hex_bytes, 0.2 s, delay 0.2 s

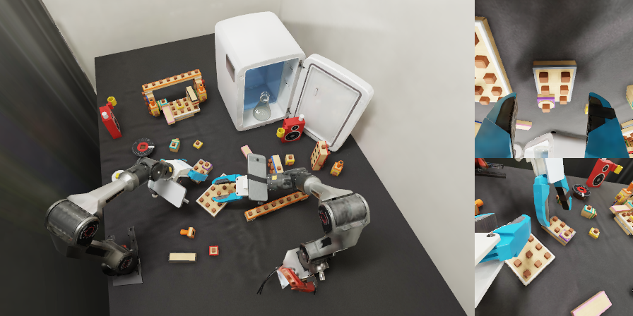R -63 935 415, -90 42 10, 0 -23 97, 46. L -154 971 521, 29 87 39, -80 -1 60, 89. Camera 1030, 1 86 51, 100 -1 0

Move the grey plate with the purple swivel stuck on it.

800800800800800800AA08037FD80080080080054A
